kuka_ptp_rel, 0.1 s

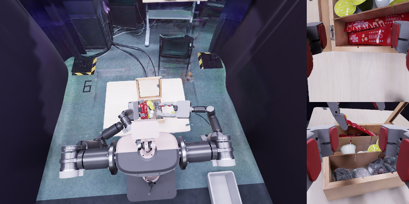R joints -77 81 -92 59 -99 73 -111, 450 -117 161, 24 89 -38, 97 -21 10, 70. L joints -103 -109 155 -90 18 84 30, 500 40 119, 51 -29 -81, -84 3 -54, 106. Camera -159 -17 1466, 47 -3 -88, -7 -100 0

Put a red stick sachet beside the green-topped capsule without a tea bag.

R: GRIP(69.3)
L: PTP_REL {A1 1.68, A2 -0.90, A3 -0.45, A4 -0.33, A5 2.27, A6 0.03, A7 1.65}
L: GRIP(105.7)
